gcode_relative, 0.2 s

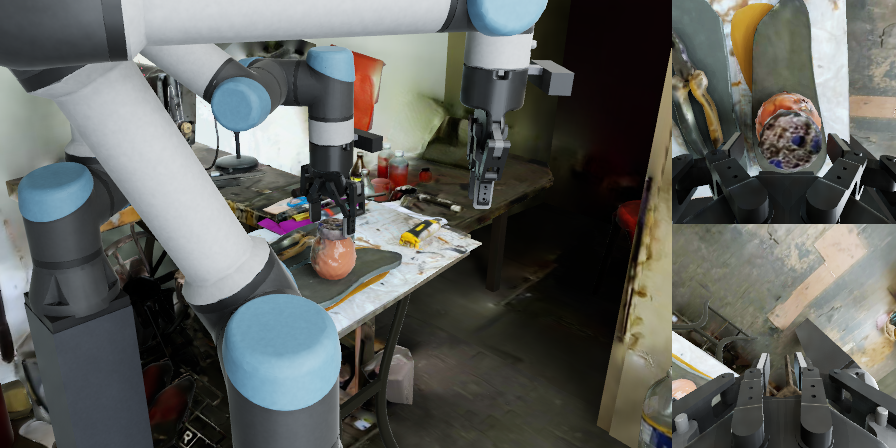R 322 -304 304, -4 1 -100, -68 -73 1, 26. L 368 33 132, 0 1 -100, 0 -100 -1, 80. Camera -329 -755 596, 61 68 -40, 74 -67 0

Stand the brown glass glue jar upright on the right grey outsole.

T1 G91 G1 X0.0 Y0.0 Z0.0 A0.0 B0.0 C0.0 S26.3
T2 G91 G1 X0.0 Y0.0 Z11.3 A0.0 B0.0 C0.0 S79.8
